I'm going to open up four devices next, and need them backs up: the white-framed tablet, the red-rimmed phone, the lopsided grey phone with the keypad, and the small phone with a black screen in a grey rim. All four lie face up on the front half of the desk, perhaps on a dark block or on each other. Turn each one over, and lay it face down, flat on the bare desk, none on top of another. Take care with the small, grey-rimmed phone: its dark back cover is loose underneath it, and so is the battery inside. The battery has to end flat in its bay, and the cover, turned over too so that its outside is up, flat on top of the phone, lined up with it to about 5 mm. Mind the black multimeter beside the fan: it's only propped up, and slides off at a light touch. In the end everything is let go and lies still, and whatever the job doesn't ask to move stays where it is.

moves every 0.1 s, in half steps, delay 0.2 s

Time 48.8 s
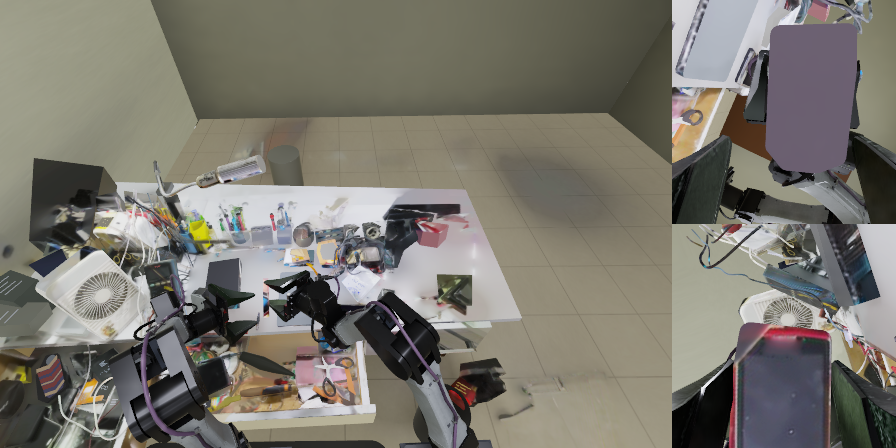C547 R445695370421517559495594465065 L439692354567535566506410543085

L495480521517494512500
L498482516515496510500
L500482511515498510500
L501484510515498510500
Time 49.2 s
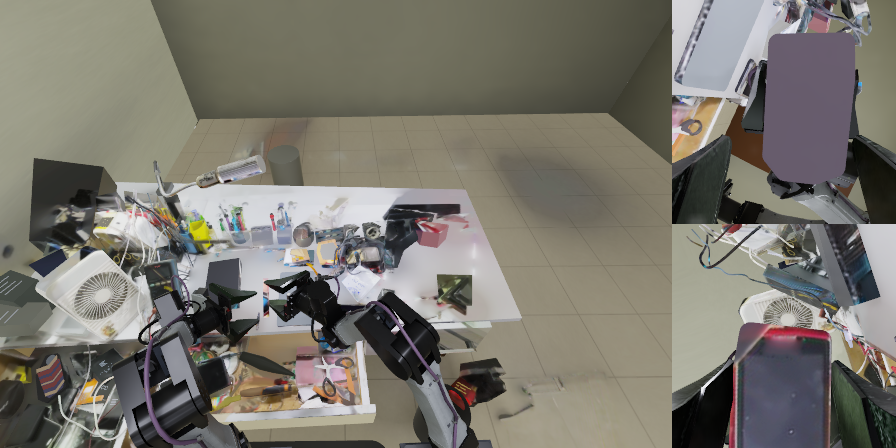C547 R445695370421517559495594465065 L439692356563537569506410543085

L501482510514500509500
L498486510513500507500
L497490508510500507500
L497496506507500504500
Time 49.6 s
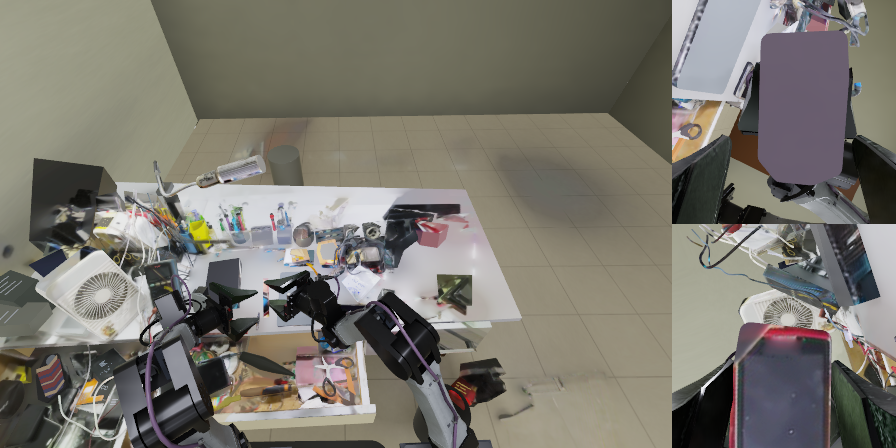C547 R445695370421517559495594465065 L440691356562536570508409540085

hold
hold
hold
hold
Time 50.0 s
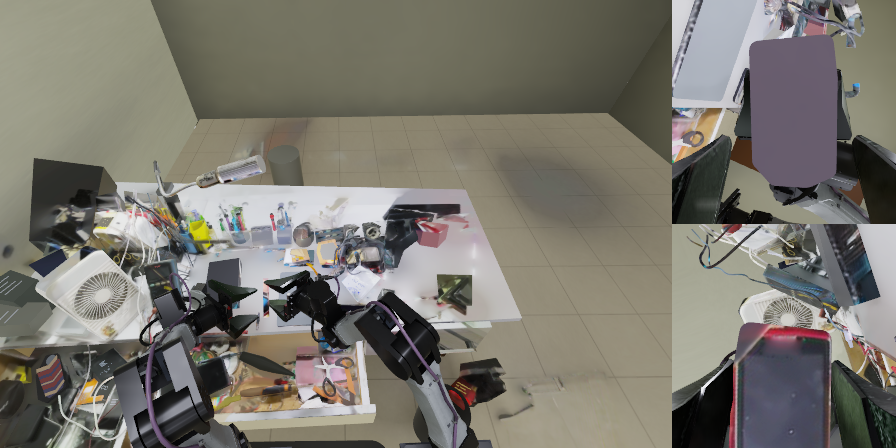C547 R445695370421517559495594465065 L439690357560535572510408537085

hold
L508498500
L518494502
L525496503500500497500
L524496508
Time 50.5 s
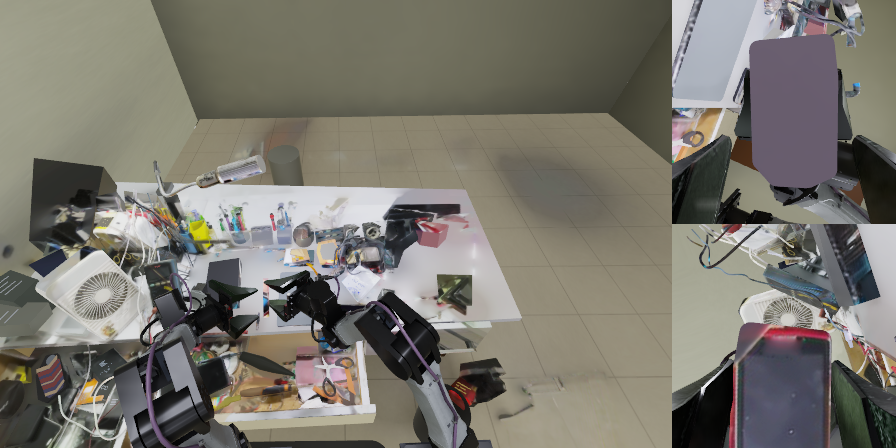C547 R445695370421517559495594465065 L440690357561535571510408537085

L514498509
L510498510
L507496510
L510496507
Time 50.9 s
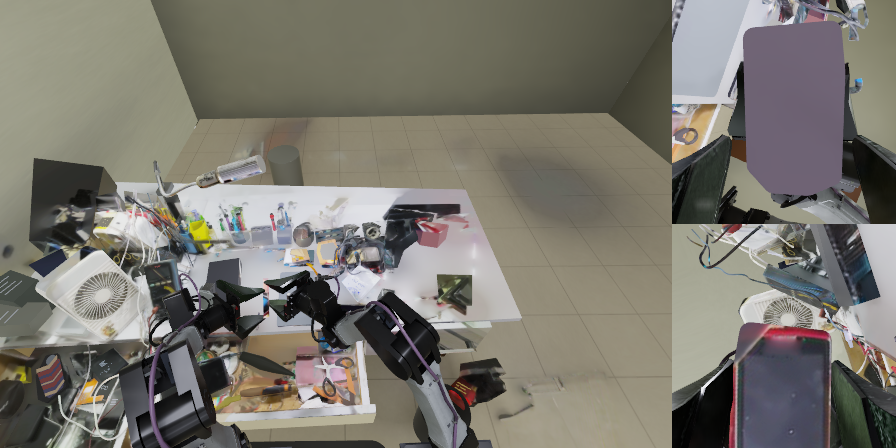C547 R445695370421517559495594465065 L444691357562535570509408538085

L508498509
L507500507
L501500507
L497500506
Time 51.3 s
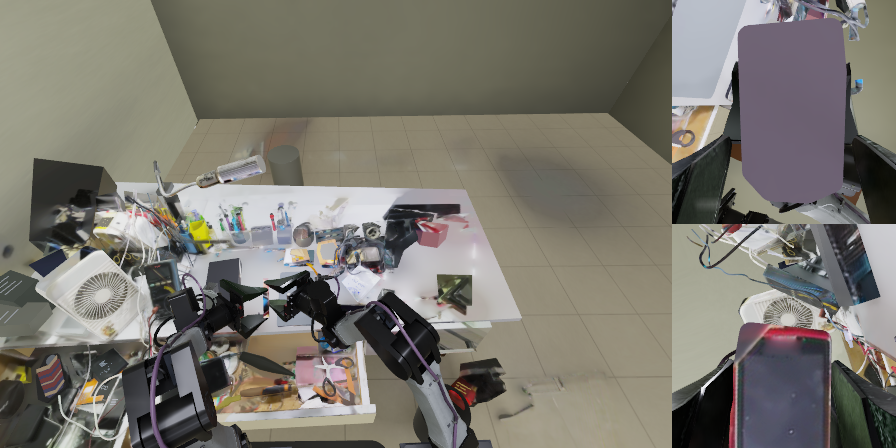C547 R445695370421517559495594465065 L447691358562534570509408537085

L493500504
L491500503
L491502503500498500460
L494502503500498500460
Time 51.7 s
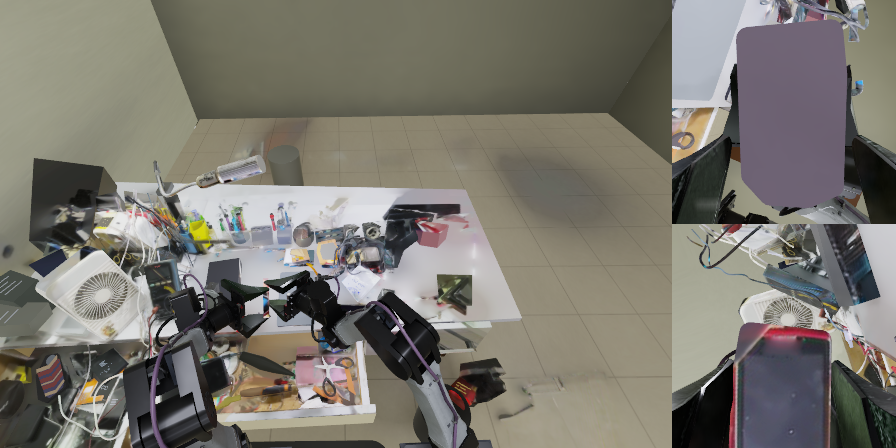C547 R445695370421517559495594465065 L447691358562534571509408537085

L494502503500498500460
L494502503500498500460
L494502503500498500460
L496502501500498500460
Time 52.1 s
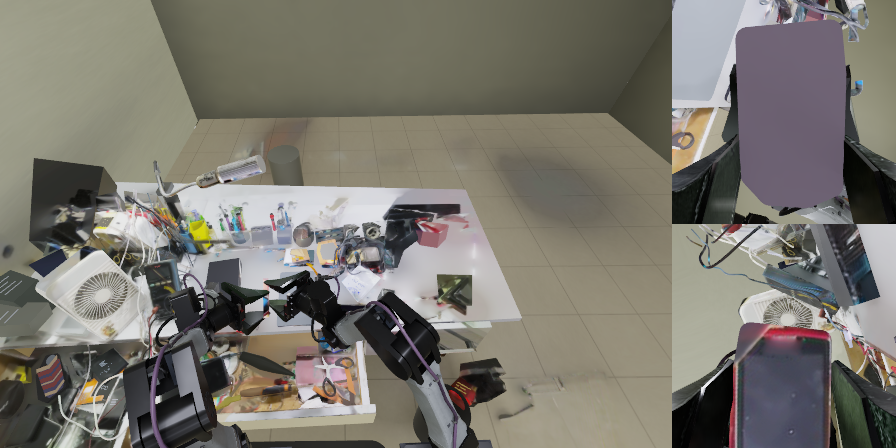C547 R445695370421517559495594465065 L447691358562534571509408537066

L496502501
L496502501
L497502503
L496502501
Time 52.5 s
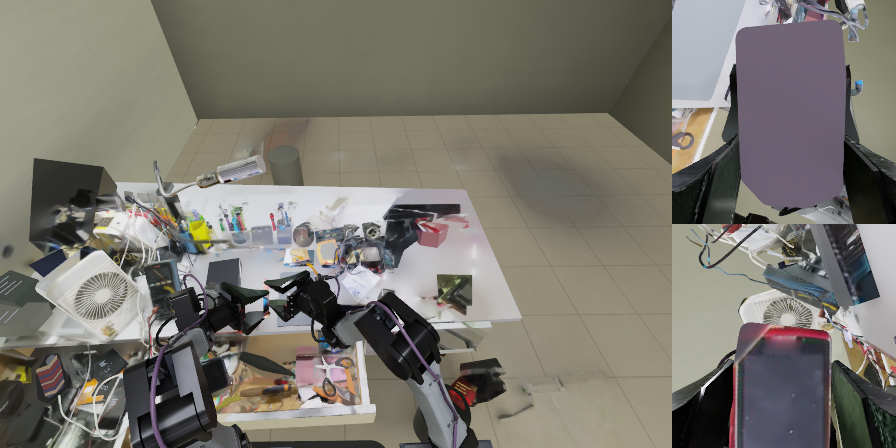C547 R445695370421518559495594465065 L447691358562534571509408537066

L497502503
L497500503
L497502503
L497500503
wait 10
R499500501499500501522
R499500501499500501522
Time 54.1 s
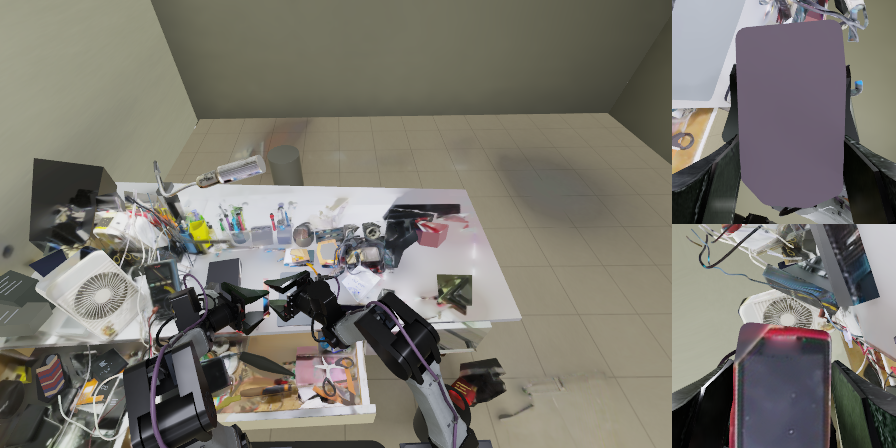C547 R445695370421518559495594466065 L447691358562534571509407537066

R500500500500500503521
R500508500 L507496496
R500514500 L511494495501506499490
R500514500 L510494493501506499490
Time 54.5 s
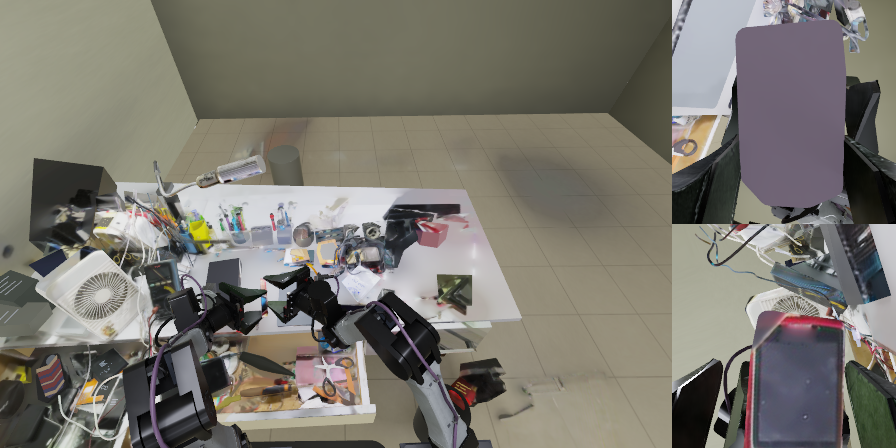C547 R445693370421515560492594466086 L445692359559536573509408538066

R500514500 L510494493501506499490
R530520505 L497496497501506501490
R559526507497500494500 L483496500501508504490
R556526507 L483496502501508504490
R560506484503502489500 L483502508501508513490
R552482459513500485500 L491510508501510521490
